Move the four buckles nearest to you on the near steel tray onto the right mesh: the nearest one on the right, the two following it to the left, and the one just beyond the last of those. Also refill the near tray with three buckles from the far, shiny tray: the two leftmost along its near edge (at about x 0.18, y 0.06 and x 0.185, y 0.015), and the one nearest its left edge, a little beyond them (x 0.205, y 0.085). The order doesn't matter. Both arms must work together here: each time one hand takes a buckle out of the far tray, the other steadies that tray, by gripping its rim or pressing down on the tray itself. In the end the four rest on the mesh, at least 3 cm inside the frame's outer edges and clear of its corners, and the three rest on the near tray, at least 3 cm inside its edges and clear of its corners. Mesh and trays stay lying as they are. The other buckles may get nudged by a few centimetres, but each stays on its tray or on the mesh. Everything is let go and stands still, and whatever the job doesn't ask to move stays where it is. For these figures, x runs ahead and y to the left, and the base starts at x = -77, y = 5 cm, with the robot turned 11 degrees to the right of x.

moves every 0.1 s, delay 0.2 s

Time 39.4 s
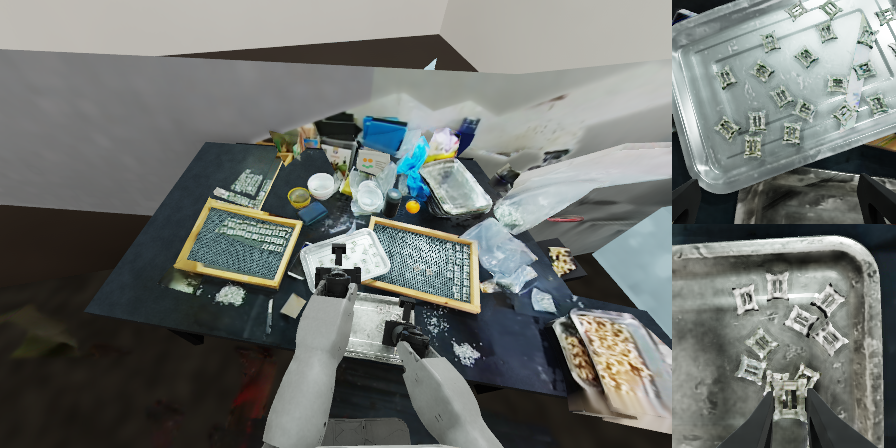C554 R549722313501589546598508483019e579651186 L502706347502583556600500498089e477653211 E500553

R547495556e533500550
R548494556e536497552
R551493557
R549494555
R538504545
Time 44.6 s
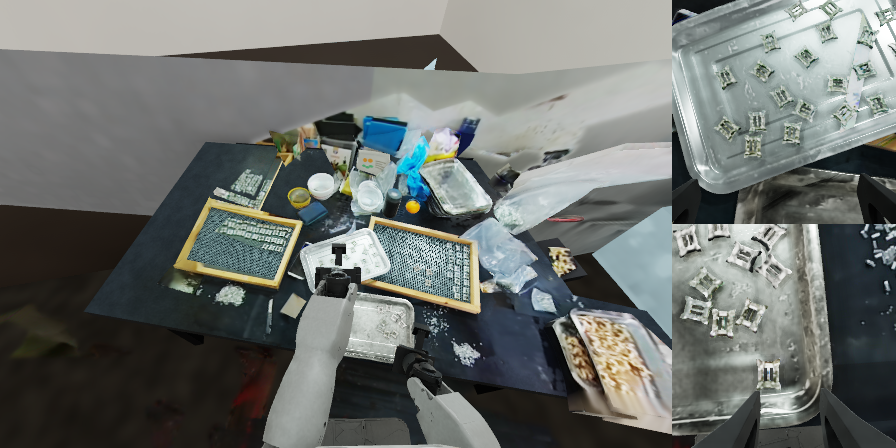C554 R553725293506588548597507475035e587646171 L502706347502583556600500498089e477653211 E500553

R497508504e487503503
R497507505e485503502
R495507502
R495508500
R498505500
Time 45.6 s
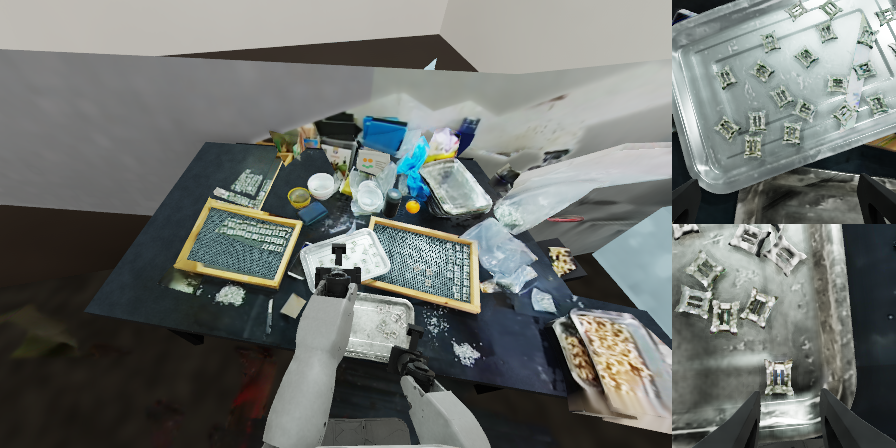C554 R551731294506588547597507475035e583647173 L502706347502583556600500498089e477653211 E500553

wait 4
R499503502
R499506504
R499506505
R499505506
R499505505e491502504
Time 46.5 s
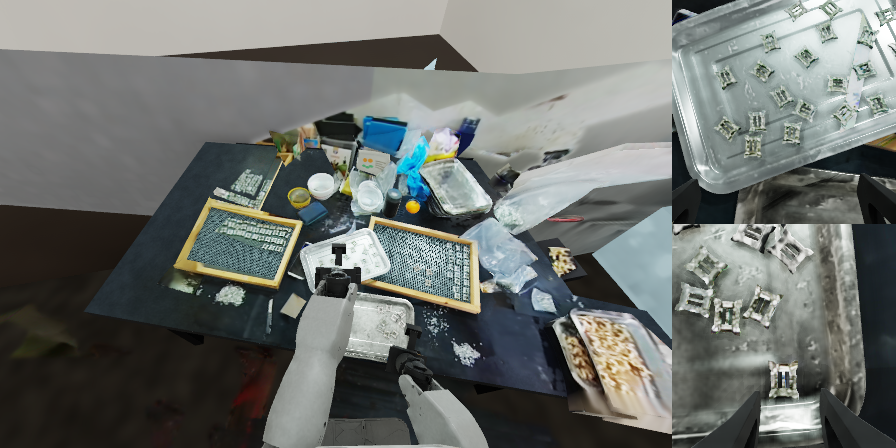C554 R551733295506589546597507475035e582647174 L502706347502583556600500498089e477653211 E500553

R499505504e490502503
R497504502
R499504502
R501504502
R501503502
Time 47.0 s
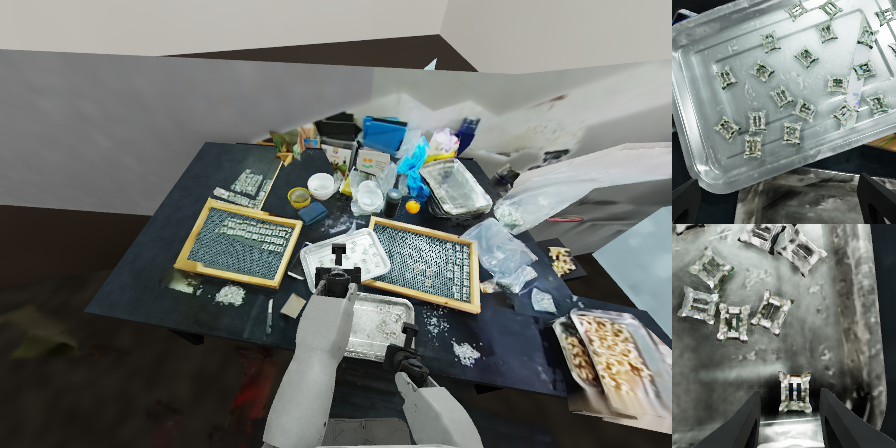C554 R549735296505588546597507476035e579648175 L502706347502583556600500498089e477653211 E500553

R500503502
R500503502
R501502502
R501502501
R501502501
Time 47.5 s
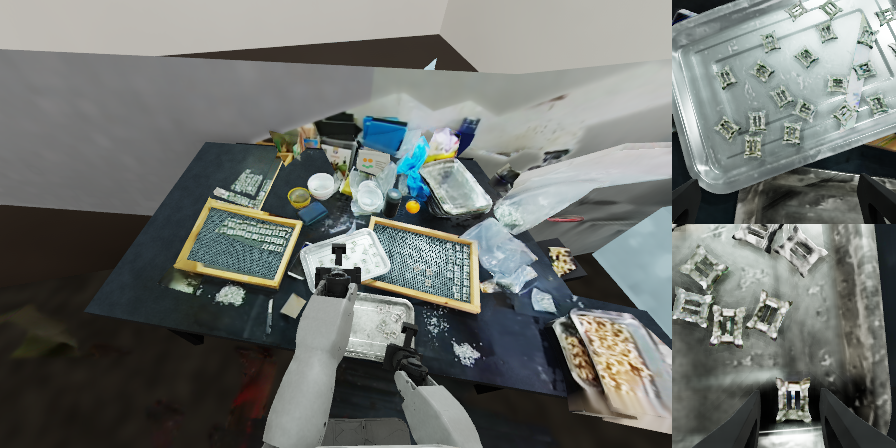C554 R549737297506588546597507475035e579649176 L502706347502583556600500498089e477653211 E500553

R501502501
R501502501
hold
R501502501
hold
R501502501
hold
R501502500500501500476
R501502501500501500476
R503502499499501500488
R504502498499501500493
R504501499500501500492
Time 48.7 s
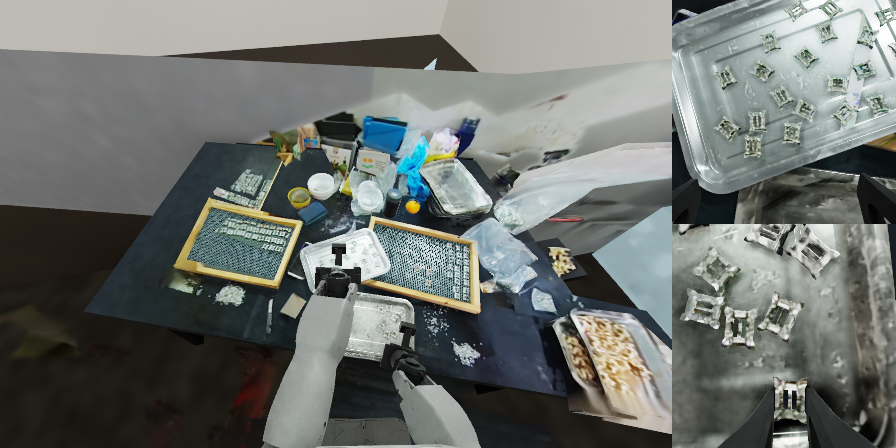C554 R548737298505588547597508476019e578649177 L502706347502583556600500498089e477653211 E500553

R503501499500501500492
R503501499
R503501499
R504494499
R504486499
R503469504
R500456509500499501490
R510462533501498501490
R520474552
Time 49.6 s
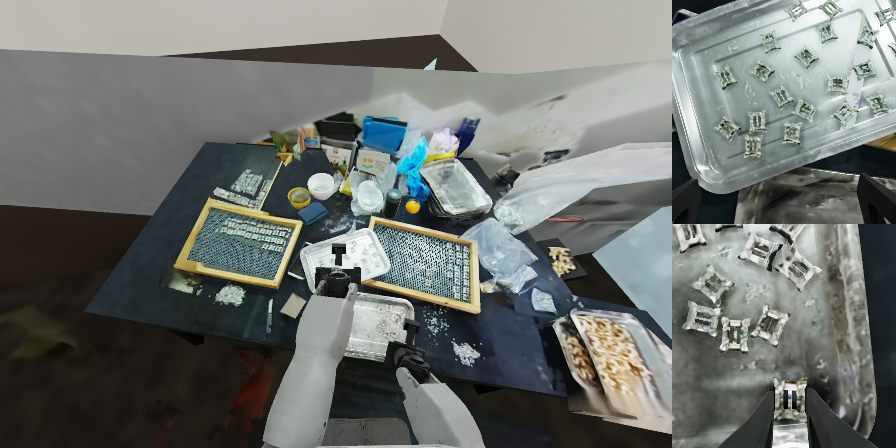C554 R550730298506589546596507475019e578649177 L502706347502583556600500498089e477653211 E500553

R527486567501498499490e506513554
R529489574
R526494572501498500490
R526496571501498501490
R528496572501497500490e524499568
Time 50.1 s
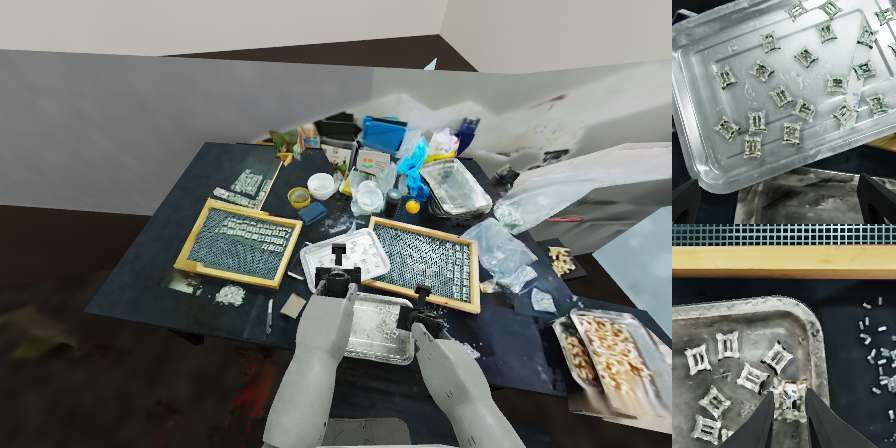C554 R560722323505589546597507477019e581652194 L502706347502583556600500498089e477653211 E500553

R531495574e526495572
R529503567e524492567
R525512560501498500490e518490563
R516520540e511491545
R510523521e506494528
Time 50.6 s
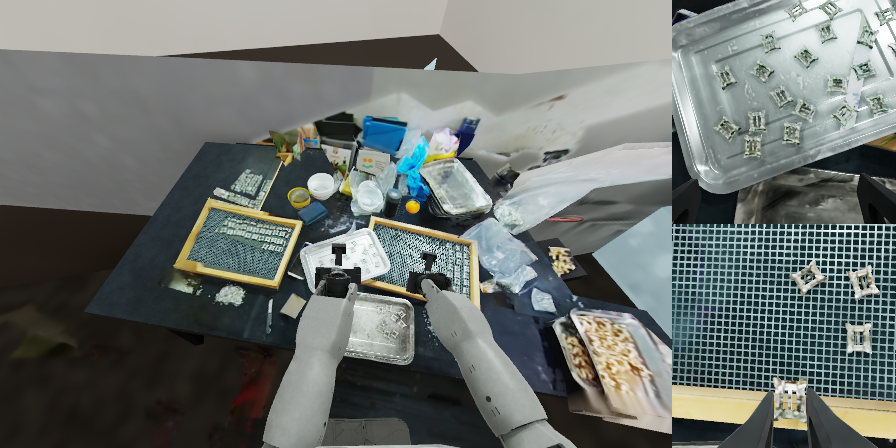C554 R571725351503589546598507480019e587652221 L502706347502583556600500498089e477653211 E500553

R503518506
R498515498
R497509499
R497505501
R496502502
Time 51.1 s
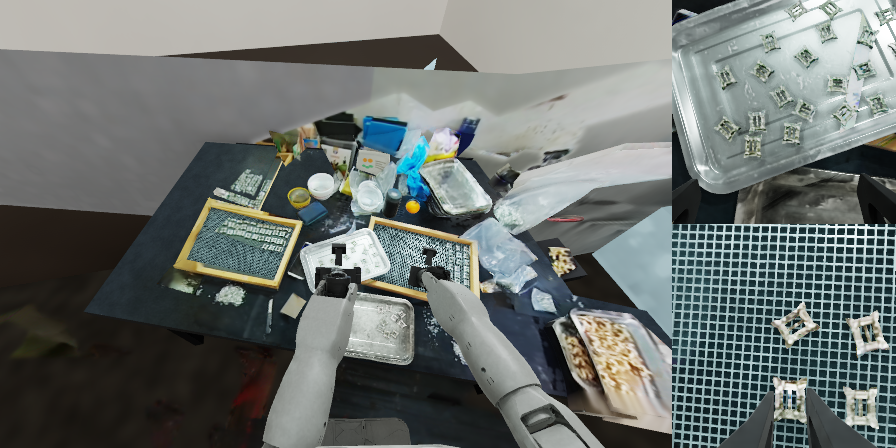C554 R575734358503589546598507480019e590650232 L502706347502583556600500498089e477653211 E500553

R495500503
R495499502
R496498501e504499502
R496498502e504499502
R497498502
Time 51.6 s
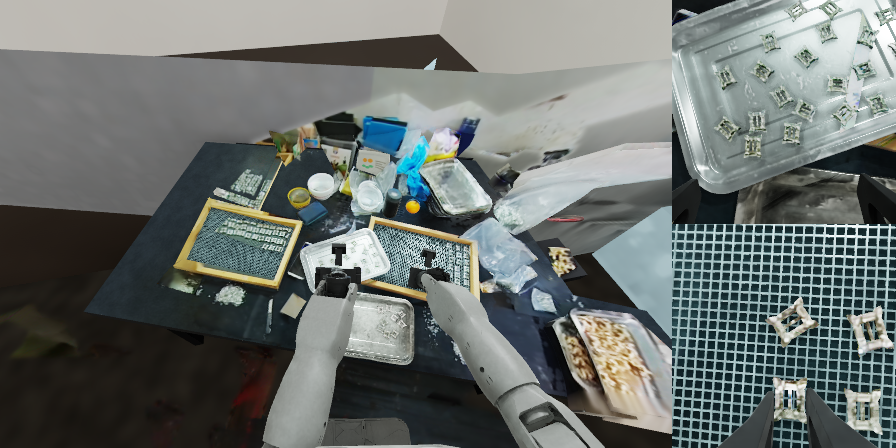C554 R575736358503589546598507480019e590650233 L502706347502583556600500498089e477653211 E500553

R501497503
R500497502
hold
hold
hold
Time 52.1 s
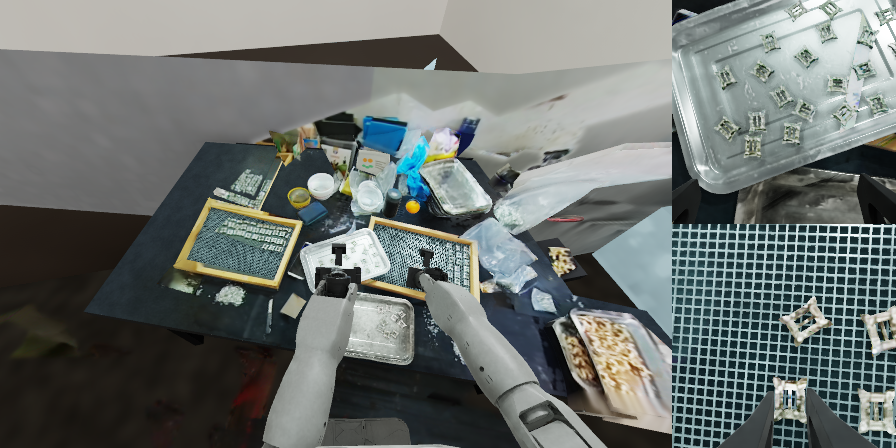C554 R573736358502589546598508481019e590650233 L502706347502583556600500498089e477653211 E500553

hold
hold
hold
R499500499500500500514 L500500500499500500460
R500500500500500500510 L500500500499500500460
R500499500500500500508 L499500501500500500460
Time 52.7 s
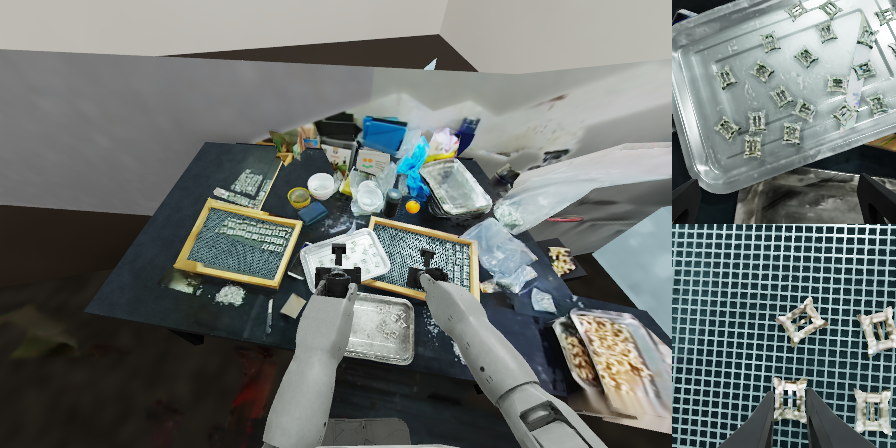C554 R574736358502589546598508481020e590650233 L502706347502583556600500498083e477653211 E500553

R499498499 L500500500500500500479e484502505
R499491500 L500500500500500500495e480502506
R500485500 L496500502
R498471500499494501500e520496495 L495500502
R498461498499489502500e532493495 L504500499
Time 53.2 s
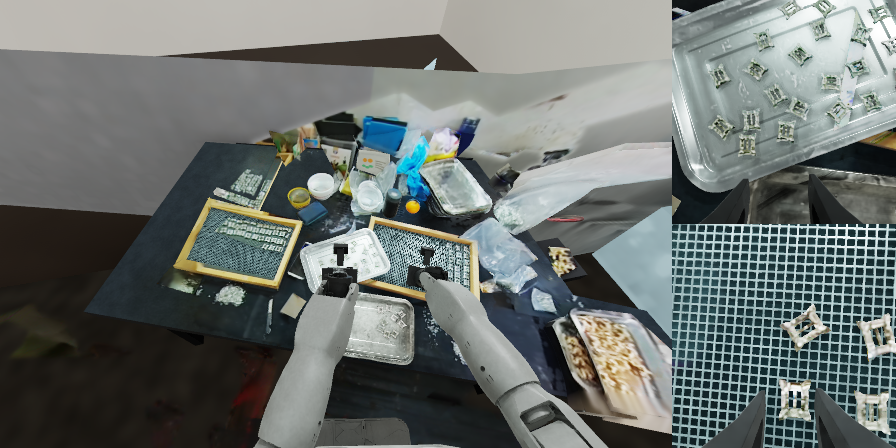C554 R573733359502588547598508481029e592649233 L503706347502583556600500497034e473654212 E500553

R484459507500482502500 L502504499e479501506
R468464514500478503500 L493508500e473501508
R449480518499475504500 L474517503496496501500
R442488523500475505500e513480548 L463524505492491502500
R445494526500475504500e508476556 L475525504491492501500
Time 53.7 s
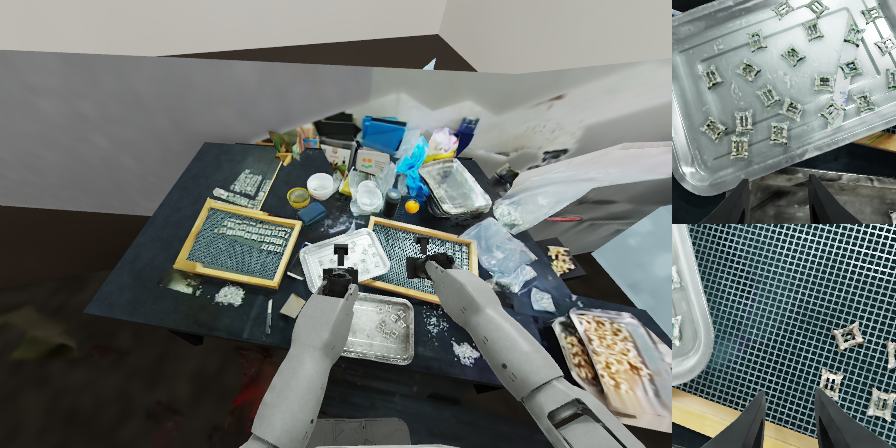C554 R562718360485589543599513508029e602646237 L502708348503583555600498498034e469654214 E500553

R448496527499474503500e501473561 L491522504492494500500e496498520
R447497531500474503500e489473563 L500518504495497499500e489499518
R440495533500474504500e477472565 L498514507
R446501531500478503500e469475559 L494511506
R449507528500482503500e462478552 L497511503
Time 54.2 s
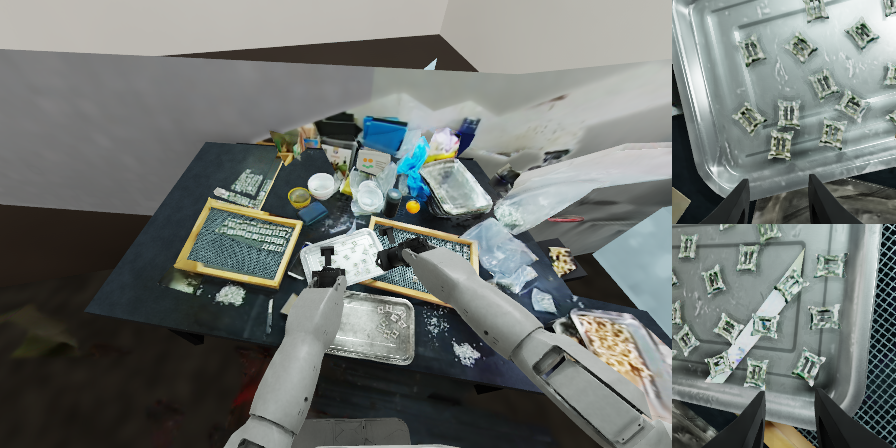C554 R538718367464588532588521542029e602638256 L495719349498589546600499508034e468653221 E500553

R465510524501489502500e465485538 L500509503e486499510
R482511519501496500500e472491524 L500508504e484499511
R493509512 L496507505
R498511505 L492507505
R499511502 L496507502
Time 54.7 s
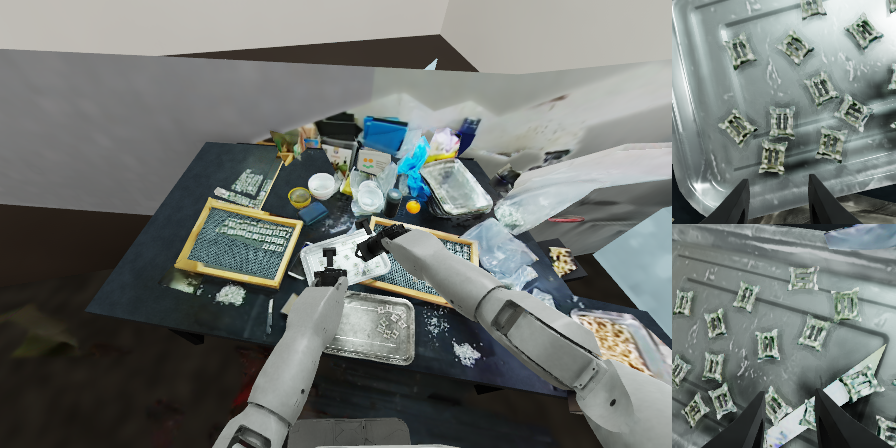C554 R521721377455586525578523558029e589631273 L496723351498589546600498507034e464653225 E500553

R498509502 L498506501
R494503502 L498504501e490499506
R495499502 L498502501e490499505
R497498500 L495501501
L493501501
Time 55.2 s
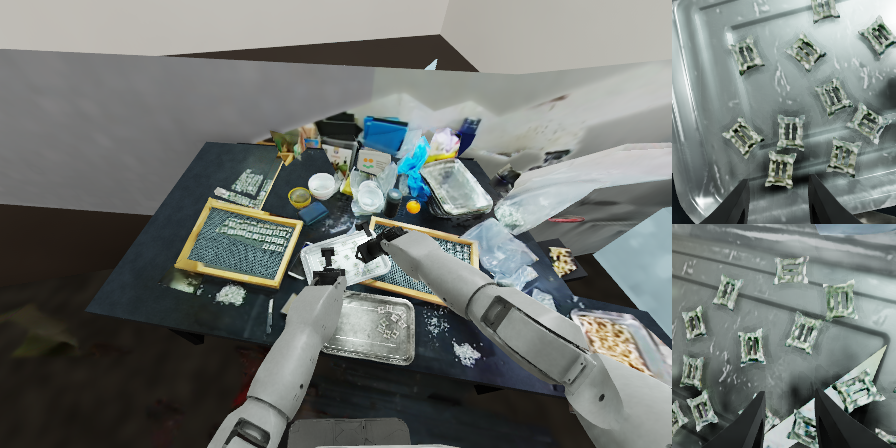C554 R522726377456586525579523557029e586631275 L496725352498589546600498508034e463653227 E500553

L494501499
L496501500
hold
hold
hold
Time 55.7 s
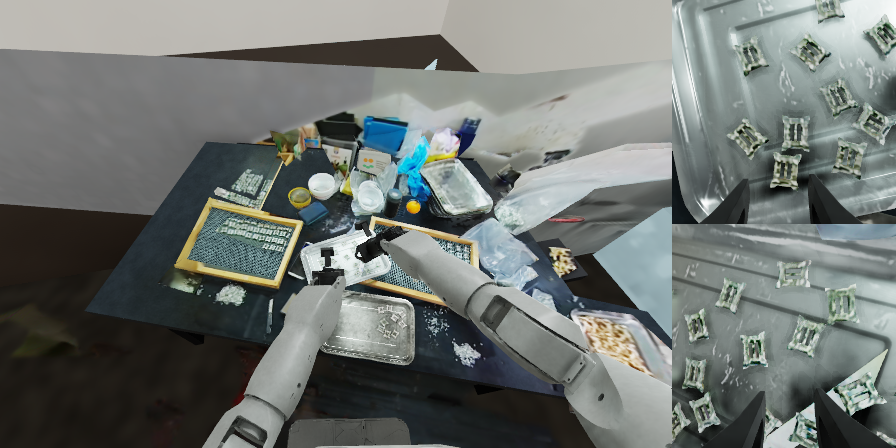C554 R522726377456586525578523558029e585631275 L494726352497589546600500508034e462652227 E500553

hold
hold
R498502502500500500472
R497505503500500500472
R496505502500500500486
R494504503
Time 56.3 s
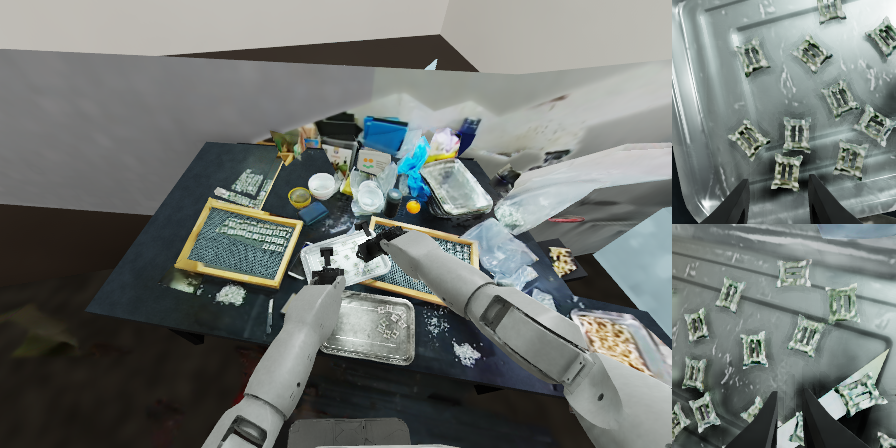C554 R522727377456587525578523558007e585630275 L494726353497589545600499508034e462652228 E500553

R494504504
R496504504
R495504503
R496505504
R497504503
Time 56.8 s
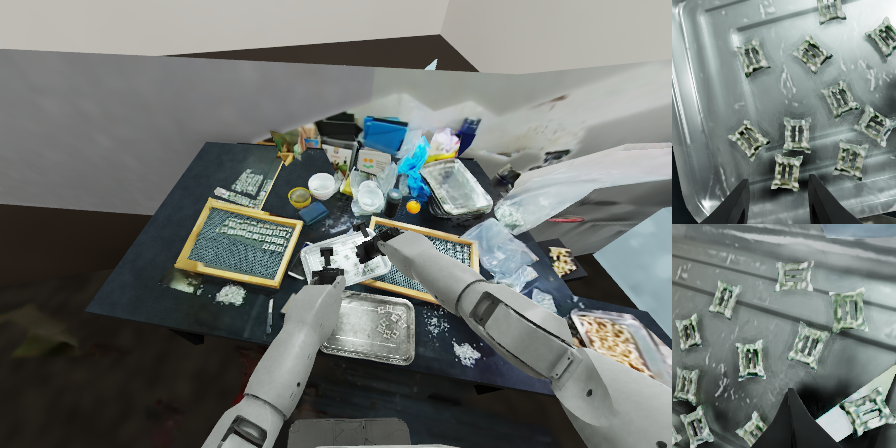C554 R520729378456587524578523558000e580630277 L494726353497589546600499509034e462652228 E500553

R497502502
R500500500
R500500500
hold
hold
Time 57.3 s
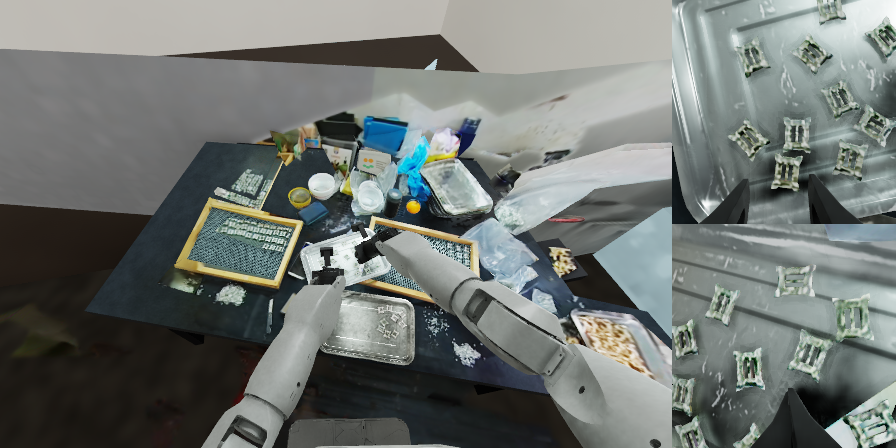C554 R519731379456586525578523558000e577629278 L494726353497589546600499509034e462652228 E500553

R501502499
R502503497
R501502498
hold
hold
hold
R501502499
R502502498
R501502498
R502503497
R502503498
R502502498
R501502498
R501502498
R501502498
R501502498
R501502498
R500501498
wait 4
R500502499
